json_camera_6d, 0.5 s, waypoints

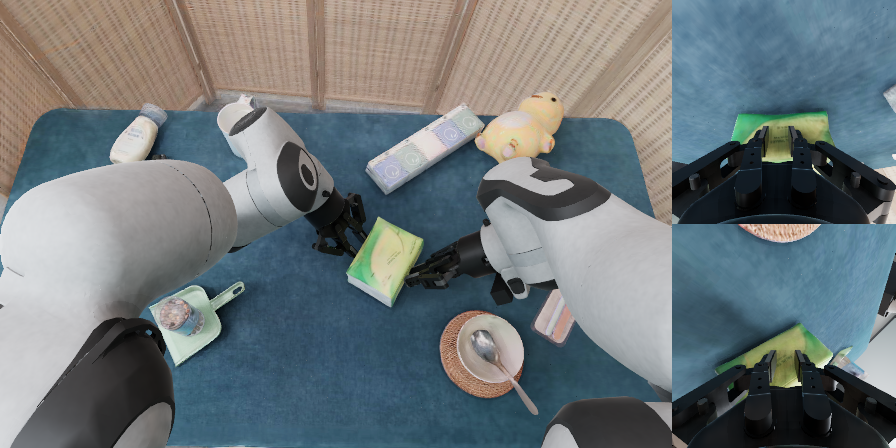R 152 97 801, -71 35 61, -46 43 -78, 24. L 40 39 824, 52 58 63, 55 -79 27, 25. Camera 838, 1 -37 -93
{"right": {"position": [0.152, 0.097, 0.801], "rotation": [0.537, 0.831, 0.144, -0.457, 0.430, -0.779], "gripper": 0.024}, "left": {"position": [0.040, 0.039, 0.824], "rotation": [-0.655, -0.209, 0.726, 0.551, -0.789, 0.271], "gripper": 0.025}}

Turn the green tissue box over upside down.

{"right": {"position": [0.137, 0.077, 0.740], "rotation": [0.483, 0.725, 0.491, -0.538, 0.688, -0.487], "gripper": 0.024}, "left": {"position": [0.044, 0.037, 0.775], "rotation": [-0.392, -0.325, 0.861, 0.509, -0.856, -0.092], "gripper": 0.025}}
